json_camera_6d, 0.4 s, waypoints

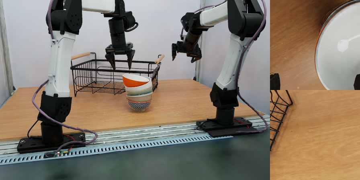R 234 -150 1199, -12 53 84, 99 10 8, 92. L -55 -99 1028, 10 90 42, 97 0 -25, 66. Camera 371, 0 -96 -26
{"right": {"position": [0.234, -0.150, 1.199], "rotation": [0.045, -0.840, 0.541, 0.991, 0.105, 0.080], "gripper": 0.092}, "left": {"position": [-0.055, -0.099, 1.028], "rotation": [0.222, -0.437, 0.872, 0.969, 0.003, -0.246], "gripper": 0.066}}

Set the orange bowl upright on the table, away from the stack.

{"right": {"position": [0.234, -0.150, 1.199], "rotation": [0.045, -0.840, 0.541, 0.991, 0.105, 0.080], "gripper": 0.092}, "left": {"position": [-0.047, -0.063, 1.049], "rotation": [0.248, -0.449, 0.859, 0.961, 0.001, -0.277], "gripper": 0.036}}
